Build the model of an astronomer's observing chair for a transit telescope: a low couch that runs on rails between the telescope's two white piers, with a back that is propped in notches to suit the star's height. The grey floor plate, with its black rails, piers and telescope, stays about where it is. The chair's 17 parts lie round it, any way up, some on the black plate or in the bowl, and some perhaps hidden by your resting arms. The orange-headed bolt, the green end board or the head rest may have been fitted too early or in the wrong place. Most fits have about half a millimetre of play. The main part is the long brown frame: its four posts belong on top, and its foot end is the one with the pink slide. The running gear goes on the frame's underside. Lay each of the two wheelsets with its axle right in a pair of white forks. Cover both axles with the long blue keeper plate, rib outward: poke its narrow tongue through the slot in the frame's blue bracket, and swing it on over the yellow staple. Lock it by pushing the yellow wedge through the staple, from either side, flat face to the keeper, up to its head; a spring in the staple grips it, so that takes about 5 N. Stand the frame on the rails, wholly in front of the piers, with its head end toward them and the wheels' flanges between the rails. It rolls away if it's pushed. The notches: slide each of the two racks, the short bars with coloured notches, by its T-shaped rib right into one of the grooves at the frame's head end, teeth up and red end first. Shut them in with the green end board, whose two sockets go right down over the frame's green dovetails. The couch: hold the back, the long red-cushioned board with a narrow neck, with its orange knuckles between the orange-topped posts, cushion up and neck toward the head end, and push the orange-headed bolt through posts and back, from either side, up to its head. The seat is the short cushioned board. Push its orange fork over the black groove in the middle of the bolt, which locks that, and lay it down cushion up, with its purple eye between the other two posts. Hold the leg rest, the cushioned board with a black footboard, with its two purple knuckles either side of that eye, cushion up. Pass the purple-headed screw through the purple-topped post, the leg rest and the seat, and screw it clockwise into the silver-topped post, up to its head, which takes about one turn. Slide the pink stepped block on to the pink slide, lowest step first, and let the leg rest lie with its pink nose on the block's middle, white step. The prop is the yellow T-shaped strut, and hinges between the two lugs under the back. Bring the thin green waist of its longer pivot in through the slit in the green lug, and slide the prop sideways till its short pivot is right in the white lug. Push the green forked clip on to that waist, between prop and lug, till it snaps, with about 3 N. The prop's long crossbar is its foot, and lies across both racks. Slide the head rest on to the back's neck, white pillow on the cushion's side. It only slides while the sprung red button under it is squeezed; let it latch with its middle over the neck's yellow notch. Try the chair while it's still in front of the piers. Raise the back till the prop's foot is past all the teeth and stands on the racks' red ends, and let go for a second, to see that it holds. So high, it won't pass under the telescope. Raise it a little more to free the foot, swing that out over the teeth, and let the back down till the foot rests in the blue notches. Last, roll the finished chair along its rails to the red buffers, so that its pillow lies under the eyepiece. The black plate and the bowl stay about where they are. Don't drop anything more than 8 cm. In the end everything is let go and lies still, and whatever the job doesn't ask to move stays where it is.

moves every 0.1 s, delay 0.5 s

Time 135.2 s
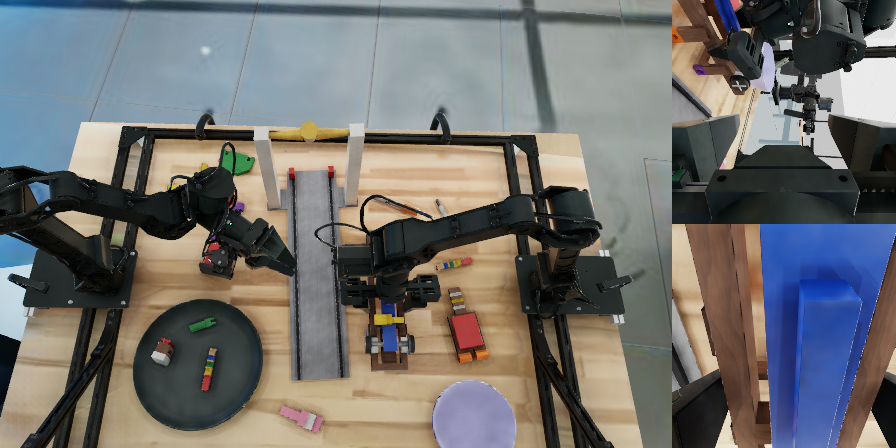C567 R530745309500597475600500501068 L488710319582516446511401487079

R484488496499497520490
R483487496499497520490
R483486496499496520490
R484487496500496520490
R485487495500496520490
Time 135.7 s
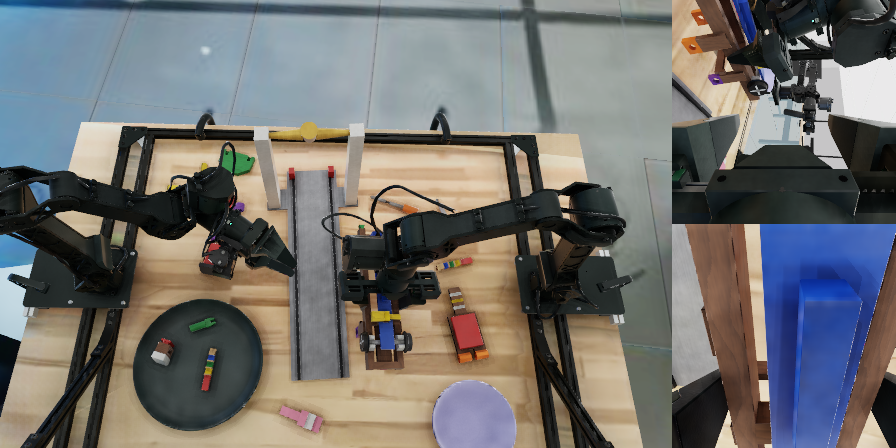C567 R525737308478594473597524504068 L488710319582516446511401487079

R484487496499497520490
R484486496499497520490
R484486496499496520490
R484486496499496520490
R485486496499496520490
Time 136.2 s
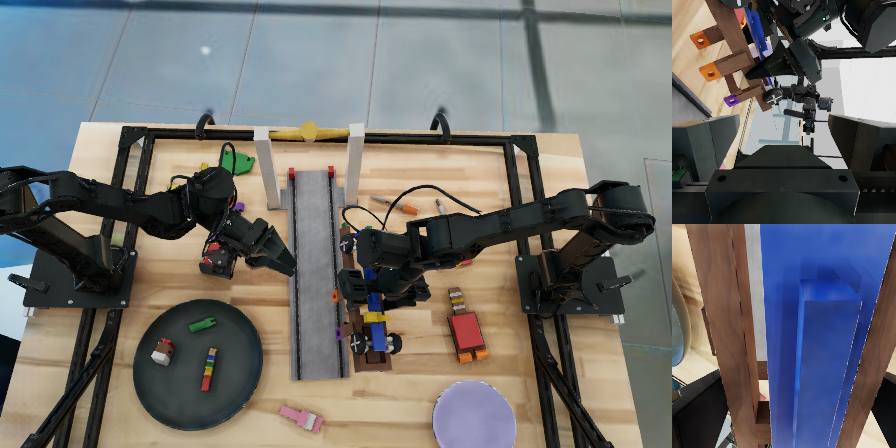C567 R517732306450581471583555509068 L488710319582516446511401487079

R485485496499497520490
R485486496499497520490
R485486497500497520490
R485486496500496520490
R485487496499496520490
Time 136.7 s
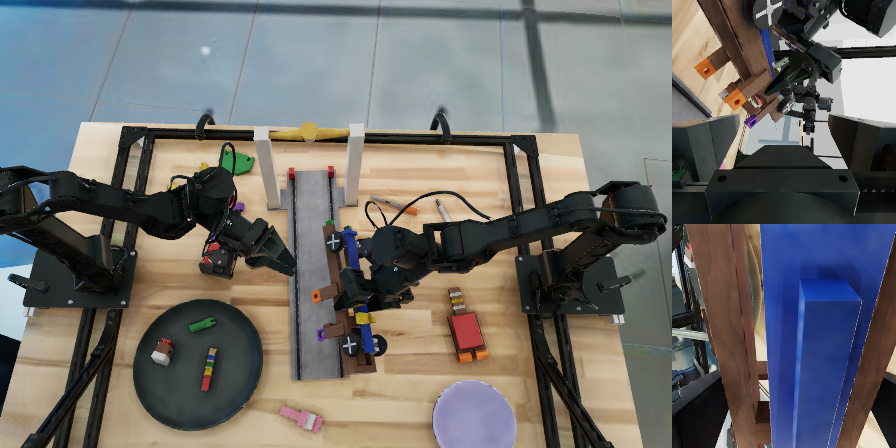C567 R509726305428560466560579513068 L488710319582516446511401487079

R486486496499496520490
R487486496499497520490
R486485496499497520490
R486486496500496520490
R486486497500496520490
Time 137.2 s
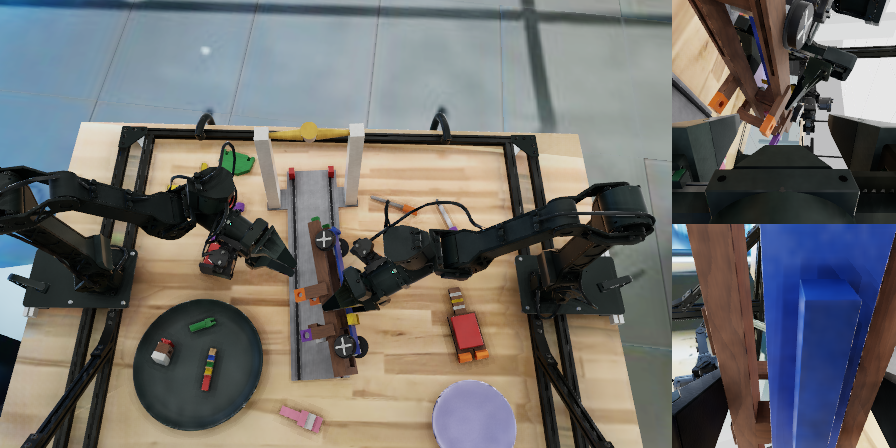C567 R502720303414532461529595515068 L488710319582516446511401487079

R492490497500498513490
R497495499500499505490
hold
R500498500
hold
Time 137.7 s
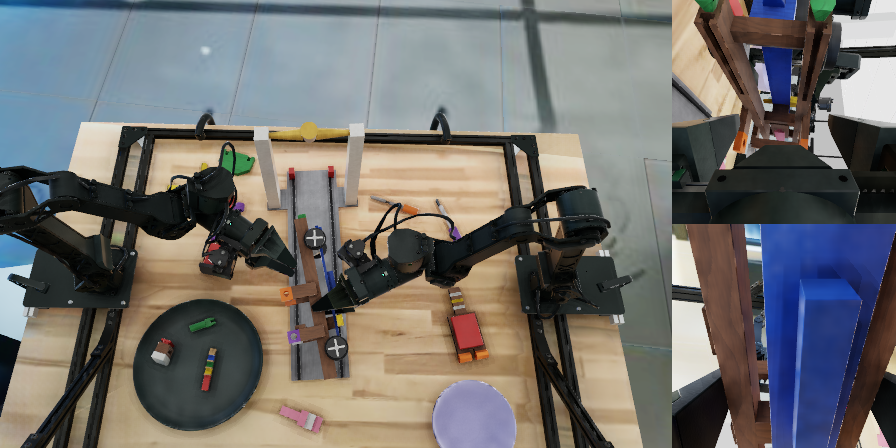C567 R494714301410502456495599514068 L488710319582516446511401487079

hold
R500498499
R500498499
hold
hold
